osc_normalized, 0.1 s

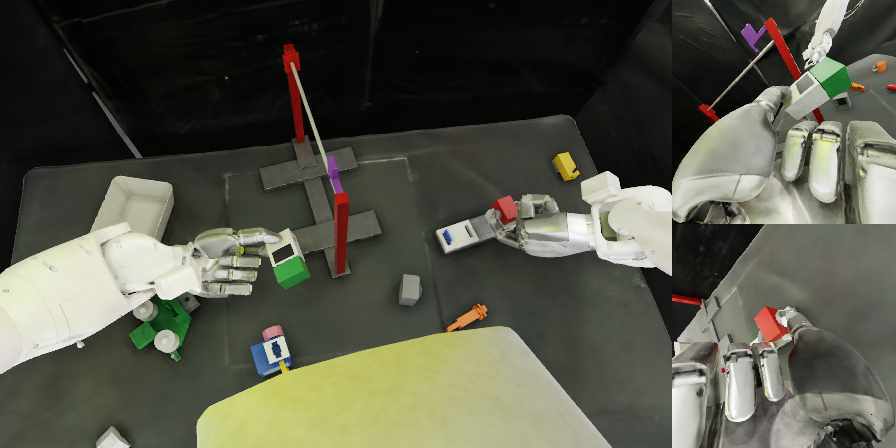R 476 -342 74, 85 18 -49, 20 -98 -1, 25, tips -49 -79 198, -46 -112 198, -27 -77 97, -7 -79 92, 11 -86 82. L 432 73 179, -12 -95 27, -16 -25 -95, 25, tips -47 76 195, -48 112 195, -27 78 98, -5 80 94, 13 86 84. Camera 171 32 800, 41 -7 -91, -17 -99 0

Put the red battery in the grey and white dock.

[0.003, -0.001, -0.011, 0.000, 0.000, 0.000, 1.00, 0.000, 0.000, 0.000, 0.000, 0.000, 0.000, 0.000, 0.000, 0.000, 0.000, 0.000, 0.000, 0.000, 0.000, 0.000, 0.000, 0.000, 0.000, 0.000, 0.000, 0.000, 1.00, 0.000, 0.000, 0.000, 0.000, 0.000, 0.000, 0.000, 0.000, 0.000, 0.000, 0.000, 0.000, 0.000, 0.000, 0.000]
